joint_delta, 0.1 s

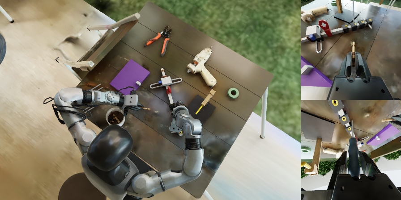R joints -103 -55 62 17 -53 -62 31, 362 -47 149, 42 38 -82, -44 88 18, 27. L joints -91 89 -107 -24 -75 -1 -13, 274 86 60, 41 -71 -57, -87 -50 0, 7. Camera 51 -151 1237, 23 19 -96, 61 -79 -1

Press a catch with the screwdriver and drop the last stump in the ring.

R546449493455646558584473 L492583491512579471320493
